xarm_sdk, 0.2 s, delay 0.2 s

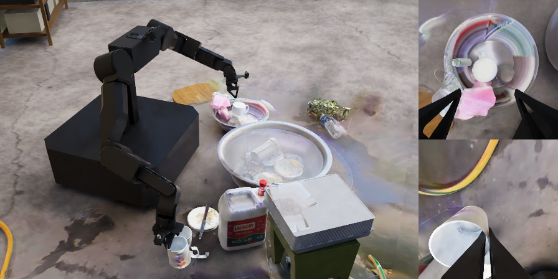R 375 -556 146, 4 -20 -98, -100 -6 -3, 5. L 289 569 223, 27 8 -96, 32 -95 1, 98. Camera 871 -1465 1331, -28 78 -56, 94 34 0
right.set_servo_cartesian([374.9, -556.4, 145.8, -178.4, -11.9, -86.8])
right.set_gripper_position(44)
left.set_servo_cartesian([288.9, 568.5, 223.5, 179.5, -16.2, 19.0])
left.set_gripper_position(836)

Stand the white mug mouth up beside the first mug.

right.set_servo_cartesian([374.1, -562.2, 100.5, -180.5, -11.5, -88.8])
right.set_gripper_position(0)
left.set_servo_cartesian([292.4, 577.7, 195.8, 179.9, -16.3, 20.2])
left.set_gripper_position(848)
